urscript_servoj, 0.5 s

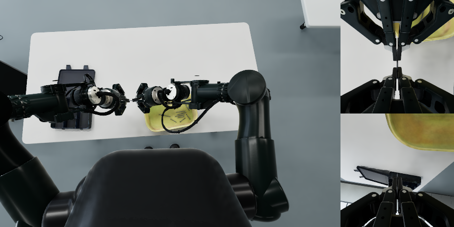R joints 82 -6 -20 78 72 -7 -8, 339 90 124, 11 68 -73, -99 0 -15, 4. L joints -104 24 38 -100 -79 25 8, 336 128 137, 15 -26 -96, -99 0 -15, 5. Camera 135 -49 935, 16 -1 -99, -8 -100 0
servoj([1.4393, -0.1006, -0.3576, 1.3698, 1.2509, -0.1281, -0.1482]) # right
rq_move(242) # right
servoj([-1.8156, 0.4166, 0.6716, -1.7505, -1.3786, 0.4383, 0.1425]) # left
rq_move(240) # left

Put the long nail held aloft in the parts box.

servoj([1.4629, -0.1439, -0.3584, 1.4245, 1.2690, -0.1620, -0.1420]) # right
rq_move(219) # right
servoj([-1.8405, 0.5338, 0.6953, -1.8366, -1.4010, 0.4469, 0.1017]) # left
rq_move(255) # left
